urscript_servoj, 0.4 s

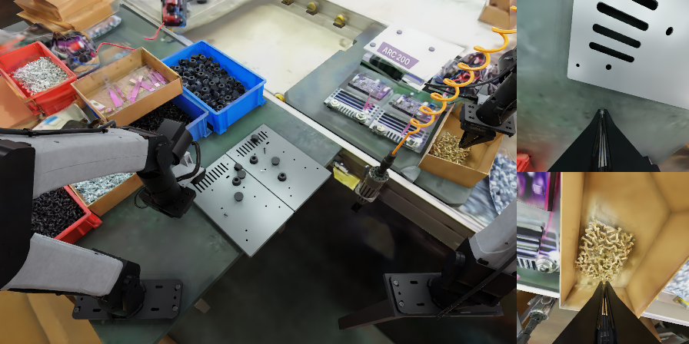R joints -24 114 88 -66 -1 -1, 336 -457 73, -2 2 -100, -40 -92 -1, 5. L joints -19 83 37 -45 0 8, 187 245 13, -1 0 -100, -46 -89 0, 5. Camera -91 62 614, 54 -1 -84, -2 -100 0
servoj([-0.4176, 1.9931, 1.5385, -1.1462, -0.0151, -0.0159]) # right
rq_move(243) # right
servoj([-0.3324, 1.4410, 0.6434, -0.7807, -0.0006, 0.1475]) # left
rq_move(243) # left

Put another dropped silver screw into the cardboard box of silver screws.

servoj([-0.4298, 1.9993, 1.4894, -1.0792, -0.0123, -0.0370]) # right
rq_move(255) # right
rq_move(255) # left
